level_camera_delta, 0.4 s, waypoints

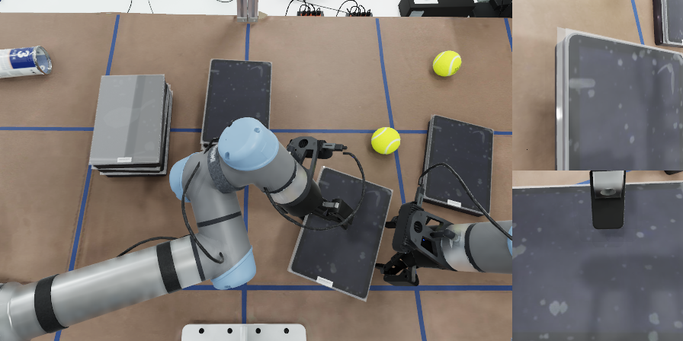R 274 707 95, -37 92 14, 36 0 93, 88. L 157 676 139, 54 82 -21, 76 -58 -29, 88. Camera 793, 2 94 35, 100 -2 0

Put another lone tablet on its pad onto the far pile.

R437464592500490501499 L442468578499491498500
